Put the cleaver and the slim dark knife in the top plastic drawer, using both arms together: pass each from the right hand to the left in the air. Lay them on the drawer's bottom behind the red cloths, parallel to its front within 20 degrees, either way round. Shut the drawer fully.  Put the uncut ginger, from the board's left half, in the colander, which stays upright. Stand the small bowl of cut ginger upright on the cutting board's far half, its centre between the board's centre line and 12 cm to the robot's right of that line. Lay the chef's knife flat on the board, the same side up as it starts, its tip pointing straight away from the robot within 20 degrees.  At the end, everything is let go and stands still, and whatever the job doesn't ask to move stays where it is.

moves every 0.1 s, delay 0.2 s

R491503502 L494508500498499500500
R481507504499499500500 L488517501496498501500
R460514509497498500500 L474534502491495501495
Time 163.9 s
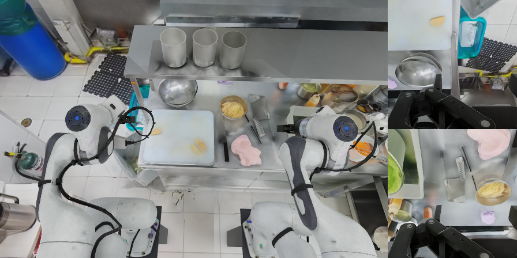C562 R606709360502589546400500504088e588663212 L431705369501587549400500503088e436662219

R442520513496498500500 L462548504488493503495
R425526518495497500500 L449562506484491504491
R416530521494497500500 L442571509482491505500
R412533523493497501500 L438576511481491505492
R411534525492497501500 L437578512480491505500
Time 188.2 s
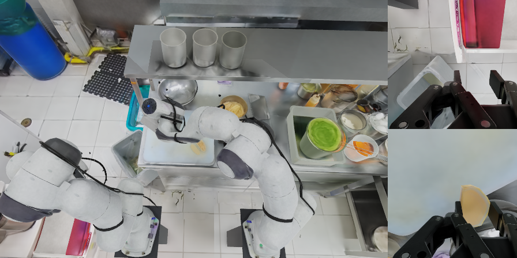C562 R473772416513589543417486554041e549665320 L362805323500600500400500503043e409643291

R536473534514463488490
R521486550514469490490
R509497563514473492490
R500512564509479494490
R492524565505484496490
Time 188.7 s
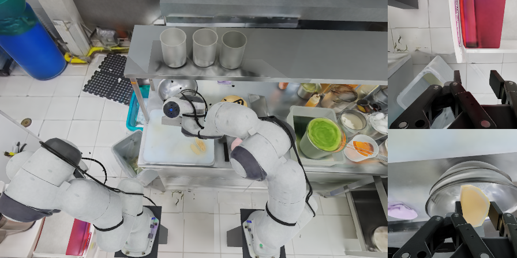C562 R485759430501576565400495508041e557657318 L362805323500600500400500503043e409643291

R488536559500489498490
R486543554497493499490
R486547547493496501490
R486548543491497502490
R489546536490499502490
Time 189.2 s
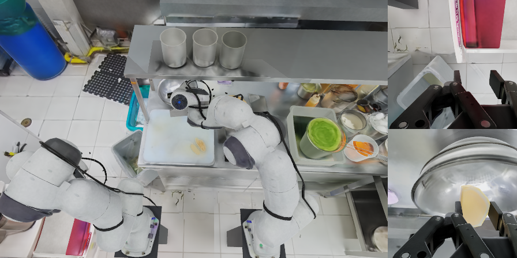C562 R486768450496574567400502491041e556670330 L362805323500600500400500503043e409643291

R492544530489500502490
R493543522488500502490
R493541516488500502490
R493537511489500502490
R493534509490500502490
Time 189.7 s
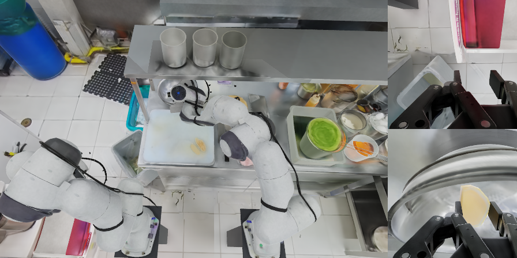C562 R484785460496582557401502490041e556687341 L362805323500600500400500503043e409643291

R494523507492499502490
R494514505495499502490
R495506504497499503514
R496502502498499503514
R496501500498499503514
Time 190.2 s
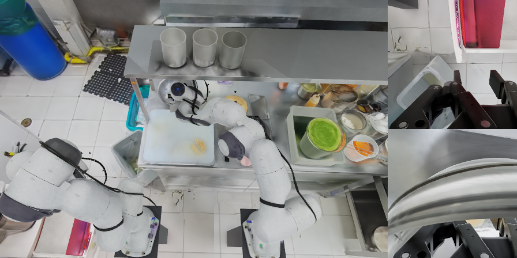C562 R483794462497587550401502490040e555699345 L362805323500600500400500503043e409643291

R496501499497499503507
R497502499498499502500
R498503500
R499503500
R499502500
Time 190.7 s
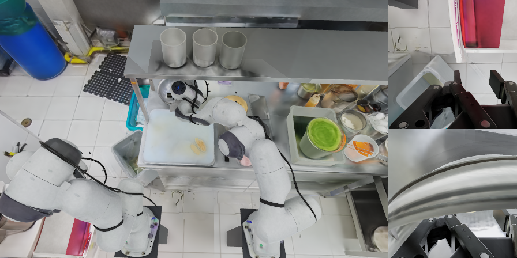C562 R483794463495587548401500490054e556699345 L362804323500600500400500503043e409643291

hold
hold
hold
R500489499503500500500
R500479498506500501500
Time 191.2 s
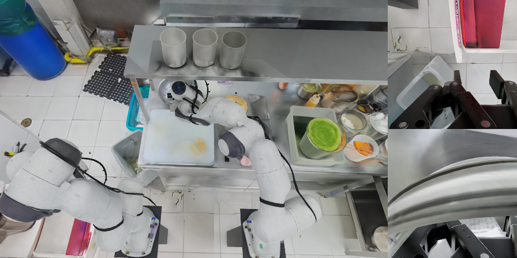C562 R483795463495588548401500489054e555700345 L362805323500600500400500503043e409643291

R501461493511501501500
R506447488515501500500
R512437474516502498500
R517433460515503498500
R523435448512503498500
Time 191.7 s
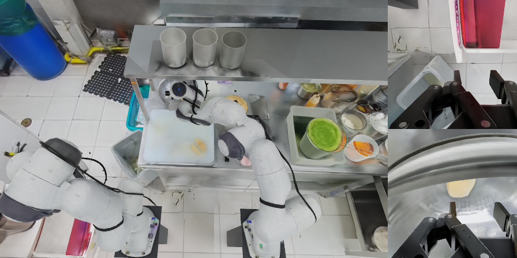C562 R479787464490582557401497487054e555695343 L362804323500600500400500503043e409643291

R528438440510503498500
R536447429505502498500
R541455421501500499500
R548467413496498498500
R553475407492497498500
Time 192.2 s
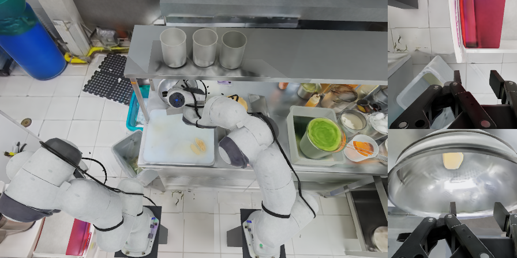C562 R478766450490572568401499486054e553672330 L362804323500600500400500503043e409643291

R560483409489494496500
R563488412488491493500
R565493422486488491500
R567496431486487490500
R566500446488486488495
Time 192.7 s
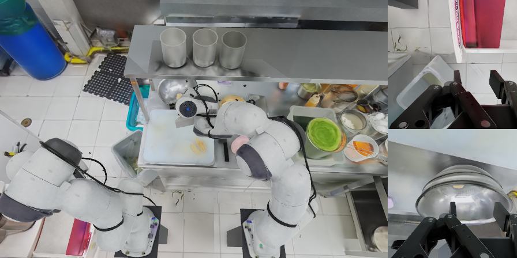C562 R491759424488579560403503477054e564652314 L362804323500600500400500503043e409643291

R566503456489485487495
R567506465489484485492
R568508470489483483500
R571510475489481482494
R573511478489480481500
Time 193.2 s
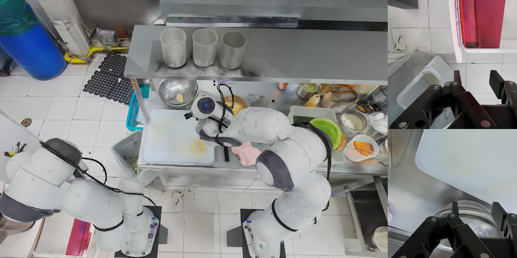C562 R510762411491590543412513455047e574644306 L362804323500600500400500503043e409643291

R580515484488479480495
R585517489488478478500
R581520499489481481500
R575522508491485484500
R558520512494490489500
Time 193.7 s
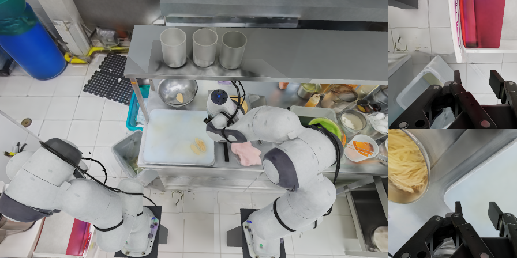C562 R535768408504596528435524428041e579643305 L362804323500600500400500503043e409643291

R545519514495493491500
R529513510497496494500
R519507506499499495500
R514503503500500496500
R513500500501501496500
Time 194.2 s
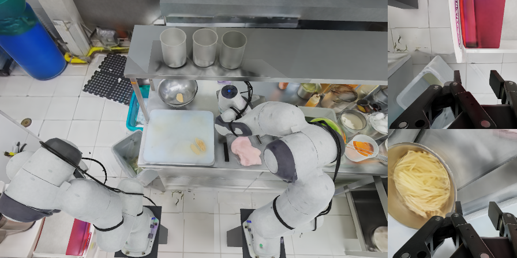C562 R551775412510597521448524418041e582645310 L362804323500600500400500503043e409643291

R514499499501501496500
R514499499501501496500
R512499499501502497500
R508498498501503498500
R504498497
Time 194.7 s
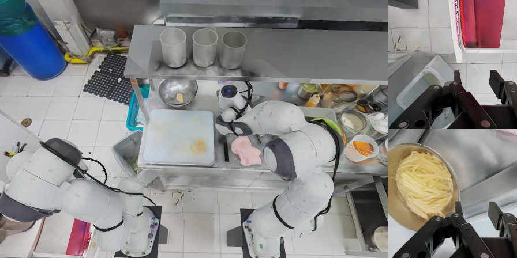C562 R553775413512597521450525417041e582645311 L362804323500600500400500503043e409643291

R501498497
R499498497
R499498497
R500498497
R501498497
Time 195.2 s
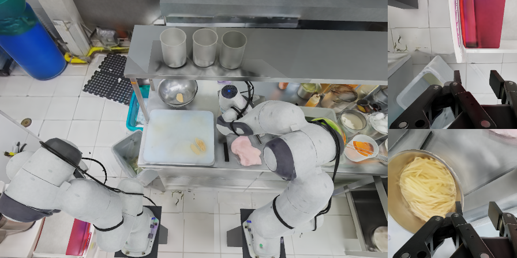C562 R555775413514597522448526418041e582645311 L362804323500600500400500503043e409643291

R501498497
R501498497
R501498498
R501498498
hold
hold
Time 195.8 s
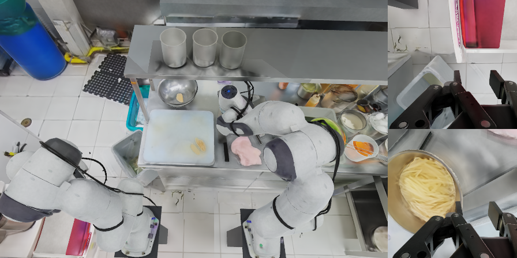C562 R555775412514597522448526418041e582645310 L362804323500600500400500503043e409643291

hold
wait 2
R501509508
R502516514
R504529521
R503542527
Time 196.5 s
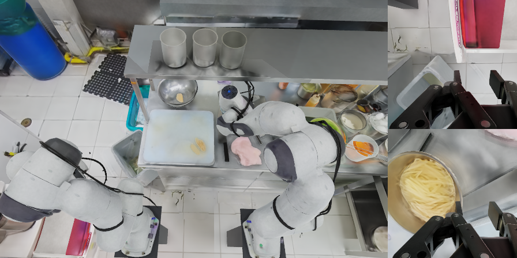C562 R555775412514596522448526418041e582645310 L362804323500600500400500503043e409643291

R500548528
R498550527
R496542523
R494532520
R494521517
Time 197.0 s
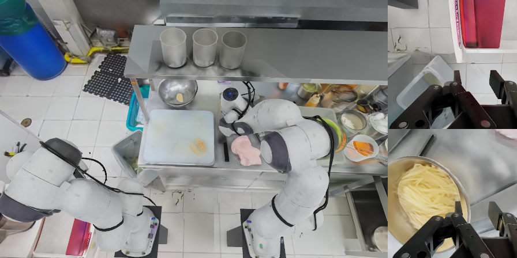C562 R559785415515597521449526418041e581649317 L362804323500600500400500503043e409643291

R494514515
R494510514
R495509513
R495510512
R495510511
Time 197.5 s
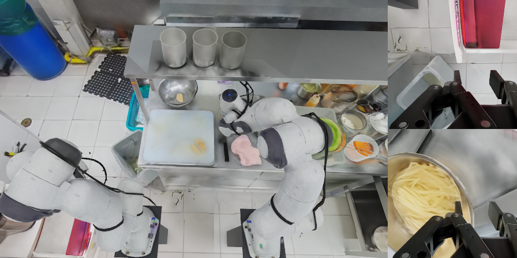C562 R559789417515597521449526418041e580652322 L362805322500600500400500503043e409643291

R495510510500500501460
R496509508500500501460
R498506505500500501462
R499502502500500501479
R500499500500500500495
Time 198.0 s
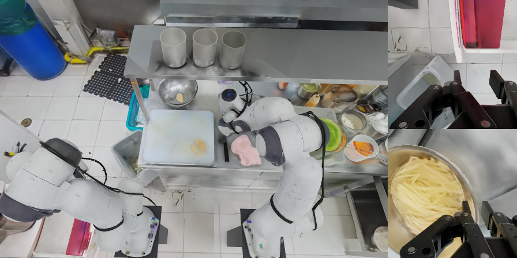C562 R557792420514597522448526418013e580654324 L362805322500600500400500503043e409643291

R501497495
R502497495
R502497495
R502497495
R502497495
R502497495
R502497495
R502497495
R501488494
R501479492
R500468485
R498457479
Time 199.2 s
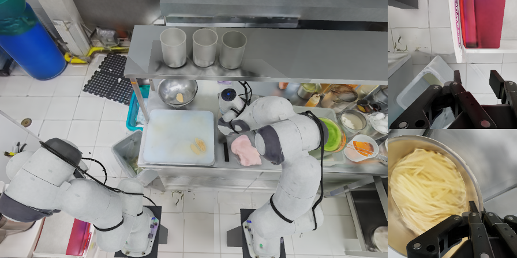C562 R557792421514597522449526418004e580654324 L362804322500600500400500503043e409643291

R495452470
R495451462
R496458461
R497464463
R499475473
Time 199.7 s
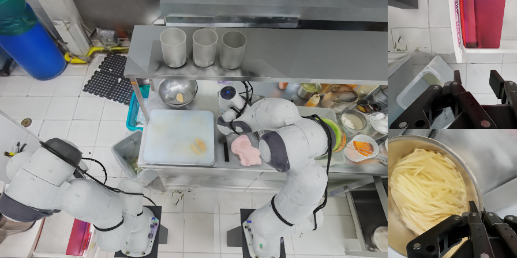C562 R556782416516596522448527419004e581649317 L362804322500600500400500503043e409643291

R499483482
R499488489
R498491493
R498491494
R499491495
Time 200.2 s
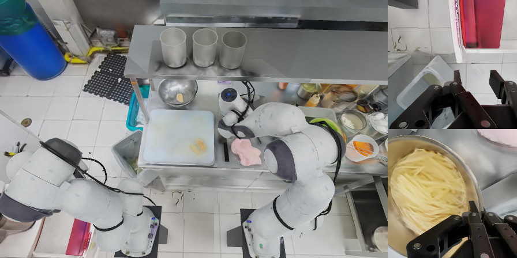C562 R556776410516596522448527419004e582644309 L362804322500600500400500503043e409643291

R500491496
R501494497
R502497499
hold
R501502501
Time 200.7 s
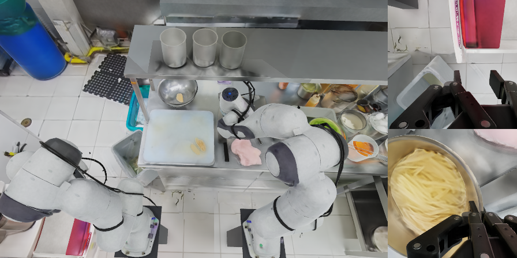C562 R555774408514597522449526418004e582643307 L362804322500600500400500503043e409643291

R500503502
R498502502
R498502502
R498502502
R499502502
R499502502
R499502502
R489502499
R480501497
R459501491
R442500486
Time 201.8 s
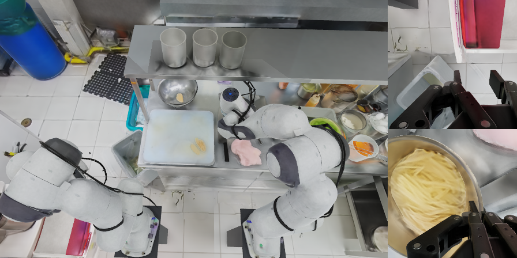C562 R555773408514597522449526418004e582643306 L362804322500600500400500503043e409643291

R425500481
R414499479
R414501481
R417503484
R433509493
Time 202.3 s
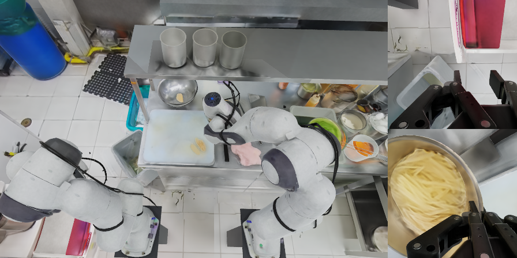C562 R532772399512597521450525417004e577643305 L362804322500600500400500503043e409643291

R447514500
R462522508
R471527512502502498496
R479527514502502498496
R484524514503501497496
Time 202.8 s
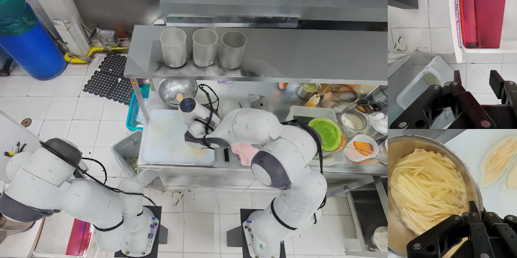C562 R508774393511597520449523417004e570647309 L362804322500600500400500503043e409643291

R488518514503501498496
R490512513504501498496
R493508512504501498496
R495506511504501498496
R496504509504501498496
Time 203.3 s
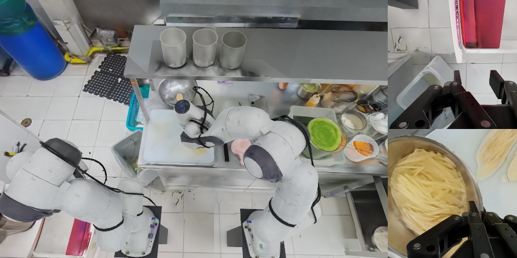C562 R504781394512598518448522417004e566651314 L362804322500600500400500503043e409643291

R497504509504500498496
R498504509504500498532
R498504509504500497532
R498504507503501498531
R499505504502501499517
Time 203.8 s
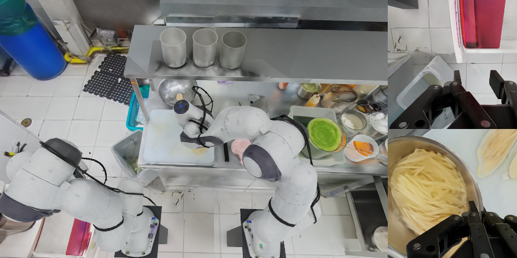C562 R503781395512597520449523417012e566652315 L362804322500600500400500503043e409643291

R500506502
R501504501
R501502500
hold
hold
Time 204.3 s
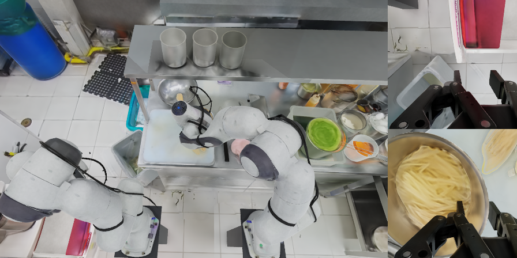C562 R502783397514597522448526418036e564653316 L362804322500600500400500503043e409643291

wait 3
R499488497
R498477494
R506462491500502500500
R515448487500504501500
R545455489499510502500
R572467491499514504500
